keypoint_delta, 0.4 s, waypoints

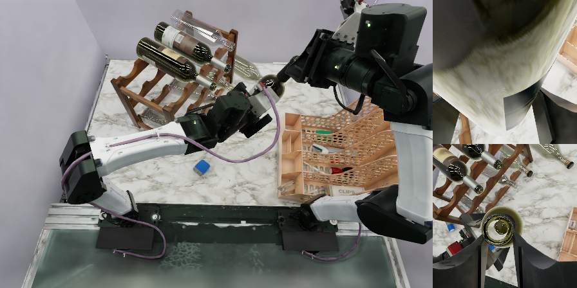R 188 384 397, -35 43 83, 91 36 20, 29. L 112 577 424, 62 33 71, 63 33 -70, 75. Camera 843, 2 88 47, 100 -2 0

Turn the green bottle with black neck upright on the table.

R497484519528529496476496491 L573529488462401571492456495
